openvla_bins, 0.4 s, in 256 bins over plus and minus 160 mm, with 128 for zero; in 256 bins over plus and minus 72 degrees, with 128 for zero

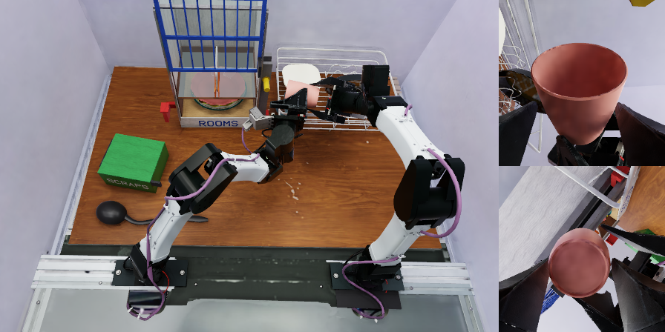R 187 -201 938, -58 -24 78, -18 97 16, 67. L 150 -194 941, 12 -92 36, -3 -37 -93, 84. Camera 934, 5 -48 -87

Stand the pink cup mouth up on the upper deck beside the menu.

128 128 129 128 128 128 77 128 128 128 128 128 128 128
